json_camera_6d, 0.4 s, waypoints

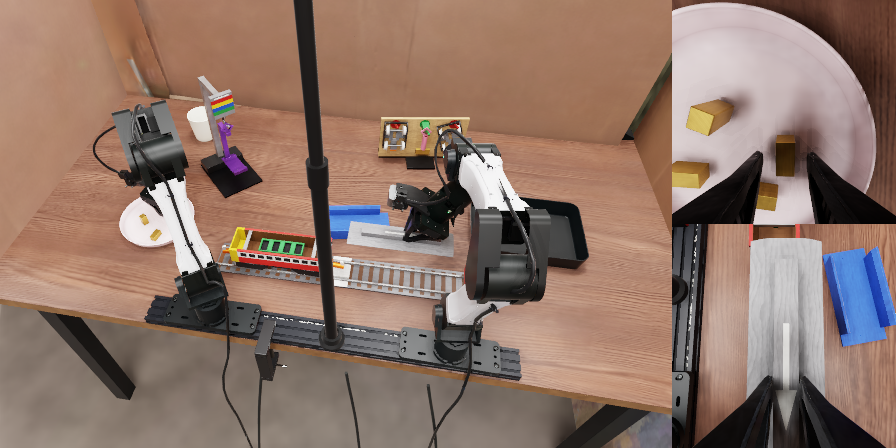R 154 20 1000, -49 50 71, 16 -75 64, 18. L -439 -41 1222, -20 59 78, 31 -71 63, 32. Camera 919, 0 -66 -75
{"right": {"position": [0.154, 0.020, 1.000], "rotation": [-0.858, -0.428, -0.283, 0.163, -0.750, 0.641], "gripper": 0.018}, "left": {"position": [-0.439, -0.041, 1.222], "rotation": [-0.928, -0.370, 0.044, 0.314, -0.714, 0.626], "gripper": 0.032}}

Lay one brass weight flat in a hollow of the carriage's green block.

{"right": {"position": [0.154, 0.021, 1.000], "rotation": [-0.858, -0.428, -0.283, 0.163, -0.750, 0.640], "gripper": 0.014}, "left": {"position": [-0.439, -0.042, 1.223], "rotation": [-0.928, -0.371, 0.043, 0.314, -0.714, 0.626], "gripper": 0.023}}
